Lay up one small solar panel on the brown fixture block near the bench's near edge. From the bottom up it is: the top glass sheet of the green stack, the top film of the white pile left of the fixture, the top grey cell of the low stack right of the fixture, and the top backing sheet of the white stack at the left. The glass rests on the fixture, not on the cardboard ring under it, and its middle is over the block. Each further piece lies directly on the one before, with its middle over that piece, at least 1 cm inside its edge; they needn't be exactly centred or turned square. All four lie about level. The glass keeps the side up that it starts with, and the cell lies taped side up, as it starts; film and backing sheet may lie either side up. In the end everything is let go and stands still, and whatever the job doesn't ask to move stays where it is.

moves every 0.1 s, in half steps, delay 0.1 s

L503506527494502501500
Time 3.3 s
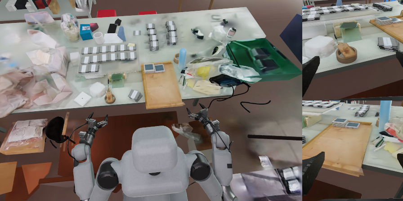C560 R569763397464525590593499538101e597774242 L409765384518526595598498482101e410775230

L505510553489504505500
L507506570487506504500e398480571
L507508571485506504500e391466576
L505512553489504505500
L507510555490504503500
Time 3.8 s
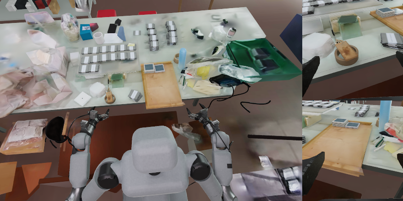C560 R569763397464525590593499538101e597774242 L410768398520537591598499479101e392771244

L507514566485504504500e411444577
L503506553491504505500e421438560
L503512551489506505500
L504518563485504504500
L500506548491502505500e446436559
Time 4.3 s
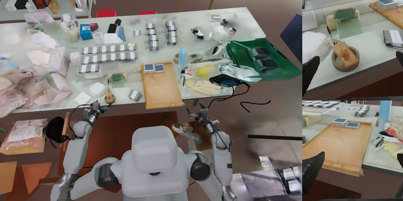C560 R569763397464525590593499538101e597774242 L412771413522547585597499476101e377760260

L501508540493504505500e459442551
L502514547489504505500
L499508552489502505500
L501504551492502503500e473448567
L500506544491502505500e478446560
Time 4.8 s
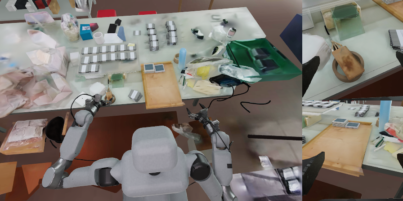C560 R569763397464525590593499538101e597774242 L413773424523555581596500473101e368748277

L498508542491502505500
L501506540492504503500
L501506540492502503500e491456553
L497506540492502503500
L497504540494502503500
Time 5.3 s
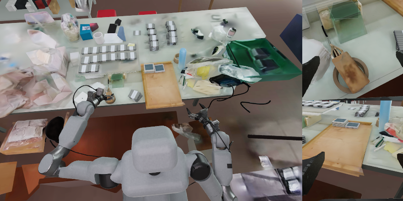C560 R569763397464525590593499538101e597774242 L413775434523561575596500470101e365738291

L498506542494502503500
L503508541492502503500e501452557
L500506544489502505500e504444559
L496504548491502507500
L499506554491502505500
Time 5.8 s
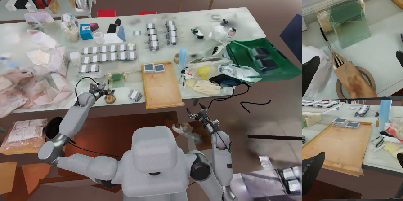C560 R569763397464525590593499538101e597774242 L414777444523568570595501468101e367726306

L499510556489502505500
L498510564487504504500e531430585
L495510572485504506500e544424593
L486504549491500507500
L488506543493500505500
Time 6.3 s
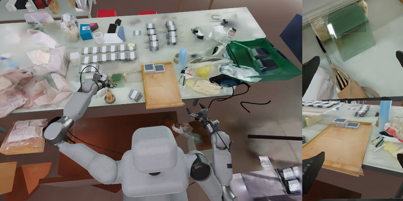C560 R569763397464525590593499538101e597774242 L416779459523575562594500465101e374714324

L496518546489502505500
L499512536492500503500e538462549
L494510529e528470534
L492516529
L503518527
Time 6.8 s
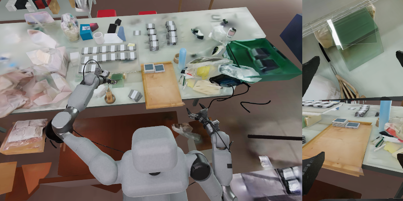C560 R569763397464525590593499538101e597774242 L417783467523579557593499464101e382708334

L502512516
L498514512e516482516
L500516512e520476517
L498512512
L498508512
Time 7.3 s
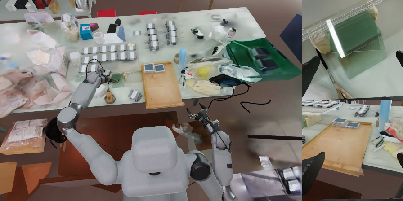C560 R569763397464525590593499538101e597774242 L418786471523579557593499464101e386706339

L502508512
L503514510e518486515
L503514508e518482515
L494506503
L496498501
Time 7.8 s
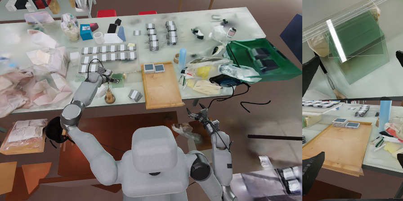C560 R569763397464525590593499538101e597774242 L419788473523579557593499464101e390705342

hold
hold
L501506506
L503514510
L503514508500502502500
L503516504
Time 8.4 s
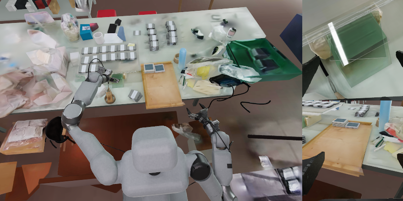C560 R569763397464525590593499538101e597774242 L419789475523579557593500464101e391705344

L501514508e517492512
L501518506e518490515
L496510503
L496500503
hold
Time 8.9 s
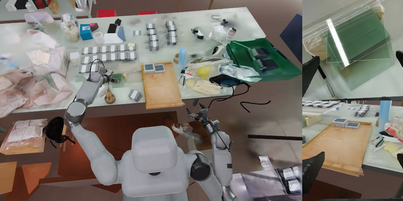C560 R569763397464525590593499538101e597774242 L419792476522579557593500464101e394704346

hold
L500498500500500500477
L500498500500500500477
L502500500500500500483
L500500500500500500491
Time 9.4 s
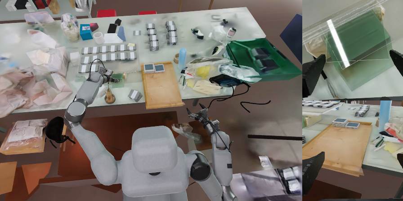C560 R569763397464525590593499538101e597774242 L419792476522579557593500464088e394704346

L500500500500500500491
L500500500500500500491
L500494500
L500486500
L500488500
L500494500
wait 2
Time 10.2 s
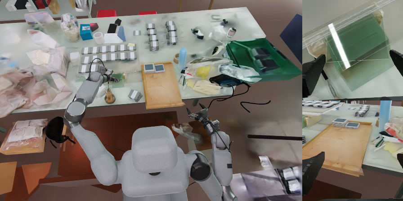C560 R569763397464525590593499538101e597774242 L419790476522579557593500463088e392703344

L502500472
L503500446
L504498440500496498490
L508498442500492498490
L505498446500486498490
L503496450500480498490
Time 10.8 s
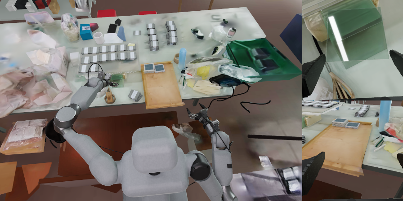C560 R569763397464525590593499538101e597774242 L417791463517579559596500472088e383700335

L501496448500476498490e474480464
L499496445500474500490e478480465
L493502443500474502490
L496506441500472500490
L498508435500474498490
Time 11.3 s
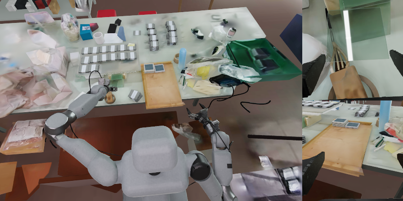C560 R569763397464525590593499538101e597774242 L413791449500579561600501499088e376698326

L501510432500478498490
L498512441500482500490
L501512450500486500490
L500512456500486500490
L499514460500488500490
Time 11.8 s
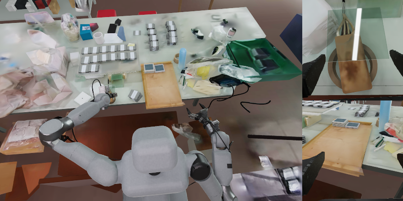C560 R569763397464525590593499538101e597774242 L411793435489579561599500516088e372700319

L500512468500490498490e490518487
L498514471498492498490e492518487
L502508486
L503508492
L501512494500498500490
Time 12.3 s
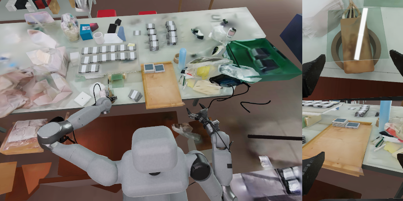C560 R569763397464525590593499538101e597774242 L411795430487579560598499522088e370702317

L499516492
L499518492500498502490
L499518494
L501514494
L501508496
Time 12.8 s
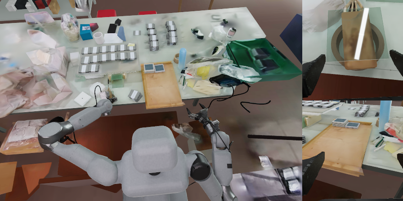C560 R569763397464525590593499538101e597774242 L411799429486579560597500523088e370703317

L502506498
L500504500500498500514
L500504500500498500514
L500502498500500500511
L500502498
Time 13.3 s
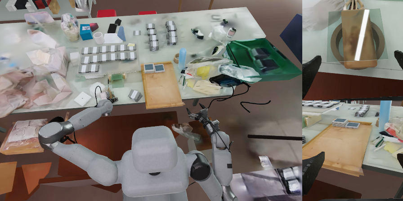C560 R569763397464525590593499538101e597774242 L411799428485579560597500524100e370703317

hold
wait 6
L498478502
L495454505
L478454529500488498500
L460470545497476496500
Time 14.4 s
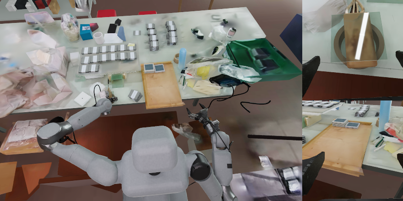C560 R569763397464525590593499538101e597774242 L409794429484580558596500527100e371702318

L447486553496470497500
L442490559496470497500e525512544
L451498548496476497500e521518539
L451498548496476497500
L449500550494472497500
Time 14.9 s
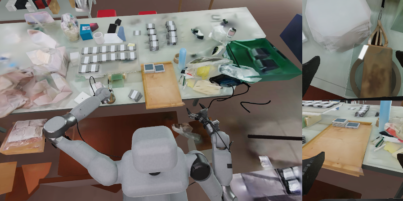C560 R569763397464525590593499538101e597774242 L397793441474583549587499548100e377703327

L451496548496474497500
L450496546496476497500
L452500542496478497500e529526538
L459498539496480497500e528532534
L477500521498488498500
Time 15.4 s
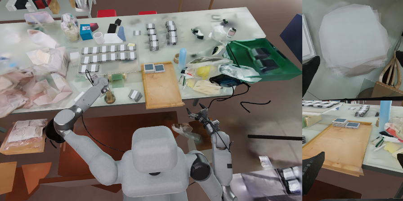C560 R569763397464525590593499538101e597774242 L386793452466585540576500565100e384706337

L481500520500488498500
L481504520498488498500
L481502520498488500500
L482500514498490500500e516526516
L489502511498494498500e509530509
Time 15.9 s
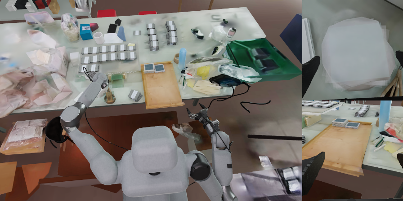C560 R569763397464525590593499538101e597774242 L381793456463586535570501571100e388709342

L495510507
L497512506
L497514504
L497514504
L498510502
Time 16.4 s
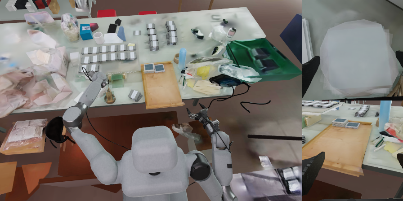C560 R569763397464525590593499538101e597774242 L380796457464587535569500572100e390714343

Le502516500
Le500514500
hold
hold
hold
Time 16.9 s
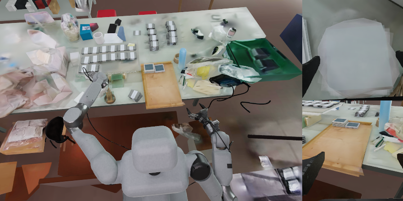C560 R569763397464525590593499538101e597774242 L380797457464587535569500572100e390715343

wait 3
L500502500500498500500
L500506502
L502508502
L504506501
hold
hold
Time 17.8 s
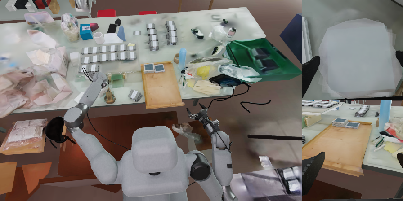C560 R569763397464525590593499538101e597774242 L380797457464587534568500573100e390716343

L502502500500500500484
L502502500500500500484
L502500500500500500488
hold
hold
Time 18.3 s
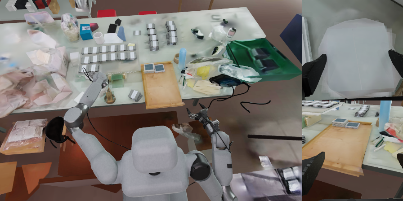C560 R569763397464525590593499538101e597774242 L380797457464587534568500573085e390715343

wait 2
L502486500
L502470500
L502474502
L497484504
L496496499
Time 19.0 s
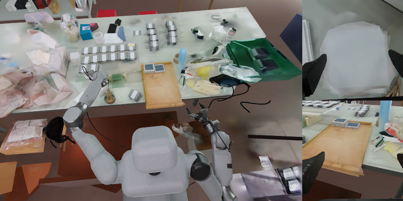C560 R569763397464525590593499538101e597774242 L381794458464587534568500573085e390714343

hold
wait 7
L500500500500500500516
L500500500500500500516
L500500500500500500512
hold
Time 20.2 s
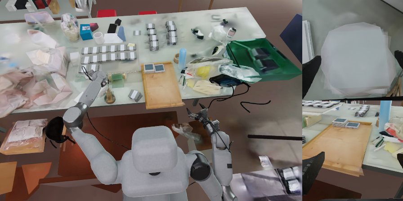C560 R569763397464525590593499538101e597774242 L380794458464587534568500573100e390714343

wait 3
L500508500
L500514500
L500516500
L500518500
L502518500
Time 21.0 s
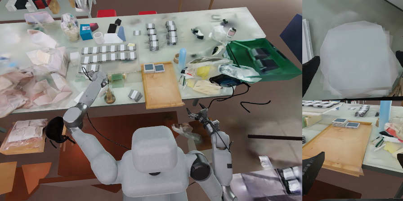C560 R569763397464525590593499538101e597774242 L380796458464587534568499573100e390715343

L502518500
L500512500
L500506500
hold
hold
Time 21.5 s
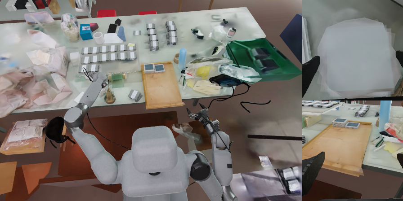C560 R569763397464525590593499538101e597774242 L380798458464587534568500573100e390716344

hold
hold
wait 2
L500500500500502500483
L500500500500502500483
L500500500500500500488
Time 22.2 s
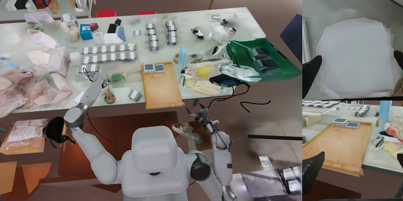C560 R569763397464525590593499538101e597774242 L380798458464587535569500573089e390716344

L500500500500500500495
L500500500500500500495
L500500500500500500495
L500484500500500500505
L500470500
L502474502
L501486504
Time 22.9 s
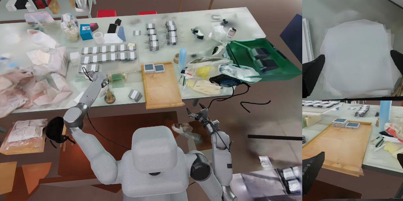C560 R569763397464525590593499538101e597774242 L380794458463586534568500573089e390715343

L502496500
hold
hold
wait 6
L520500486500512500500
L538500473500522500500
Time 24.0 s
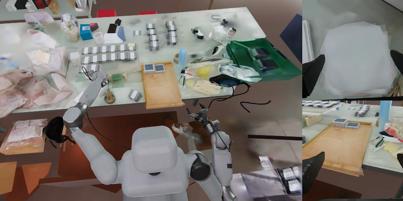C560 R569763397464525590593499538101e597774242 L382794457465587536570499571089e388714341

L553500463500530502500
L562502458500534502500
L566502456500536500500
L565502454500536500500
L540502471500520500500
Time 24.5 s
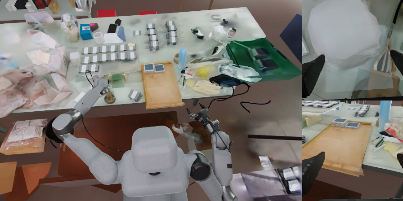C560 R569763397464525590593499538101e597774242 L395794447476586545588500548089e379712331

L538502473498520500500
L542502471500524500500
L536502472500520500500
L531506476498518502500
L527506481500518502500
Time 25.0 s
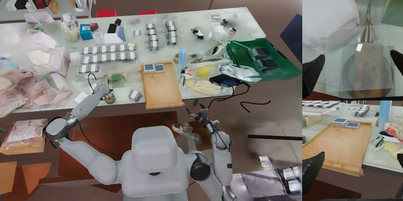C560 R569763397464525590593499538101e597774242 L404794440484586548595500533089e374712325

L523508481500516500500
L516508482500512500500
L510512489500506500500
L507516495
L503520496e503490506
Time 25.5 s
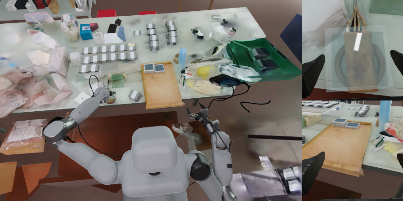C560 R569763397464525590593499538101e597774242 L408795438488586549597499525089e373711323

L503522494e505488507
L503518496
L504510499
L504508499
L500506498498500500514
